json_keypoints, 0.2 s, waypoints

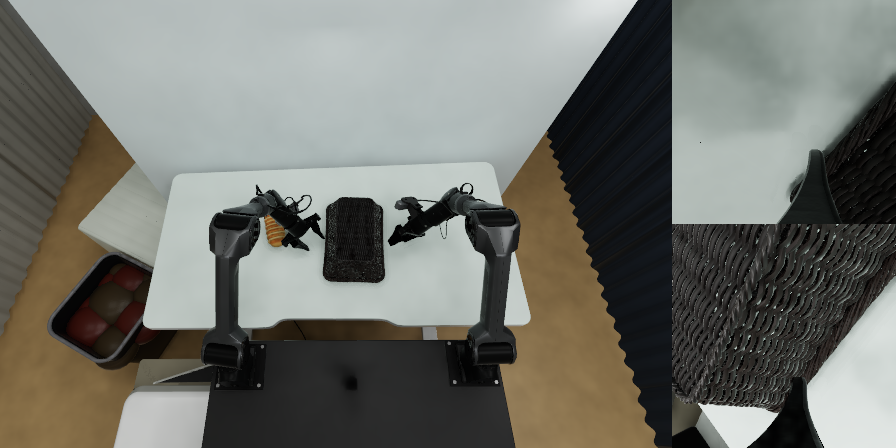R 376 -153 68, -16 58 -80, 44 -68 -59, 70. L 380 121 54, -15 -52 -84, 48 -78 40, 57. Camera -145 36 1144, 47 1 -88, -1 -100 -1
{"right": {"points": [395.7, -222.7, 163.8, 356.2, -122.2, 94.9, 395.8, -183.1, 42.0]}, "left": {"points": [398.3, 184.2, 154.8, 398.6, 91.4, 69.6, 362.0, 151.4, 38.7]}}

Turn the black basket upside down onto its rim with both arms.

{"right": {"points": [388.8, -236.0, 168.1, 366.3, -124.4, 109.4, 389.5, -187.1, 49.7]}, "left": {"points": [390.2, 197.5, 155.8, 383.3, 108.5, 73.0, 370.6, 140.7, 49.9]}}
